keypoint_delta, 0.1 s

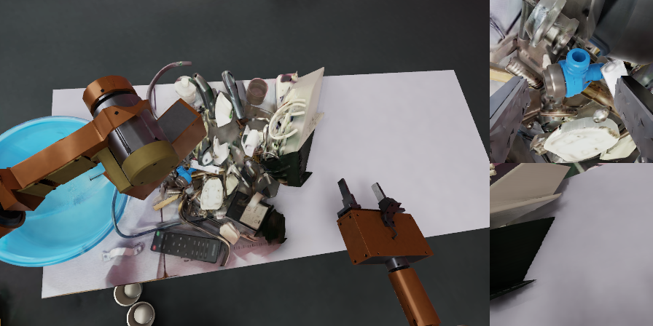R 309 524 112, -10 36 93, 96 28 0, 84. L -68 530 144, 11 99 3, 65 -9 76, 40. Camera 611, 12 95 28, 99 -13 0

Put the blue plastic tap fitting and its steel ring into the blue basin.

R498502499 L502512510498506482498495470
